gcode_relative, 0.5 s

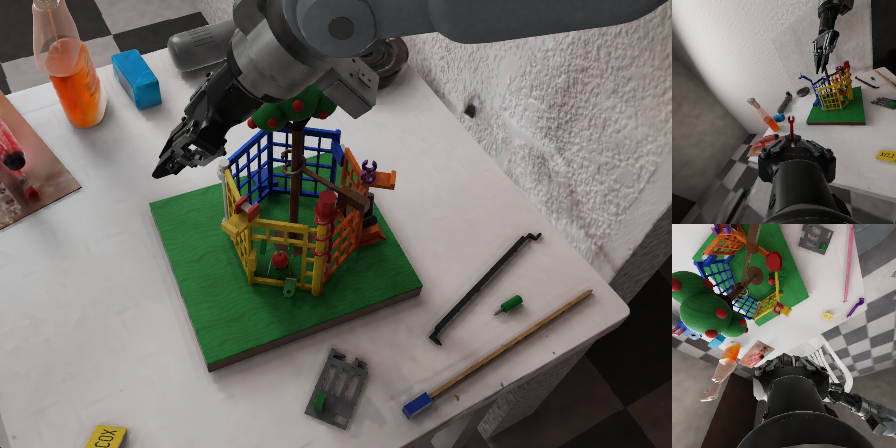R 549 131 284, 27 51 -82, -86 50 3, 23. L 561 405 239, 62 -68 -39, -78 -45 -44, 8. Camera 66 184 845, 51 -28 -81, -38 -92 8

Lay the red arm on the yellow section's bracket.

T1 G91 G1 X-1.0 Y-1.3 Z-0.1 A0.0 B0.1 C0.0 S24.1
T2 G91 G1 X-51.5 Y-47.3 Z2.4 A8.6 B-11.8 C-0.4 S0.0
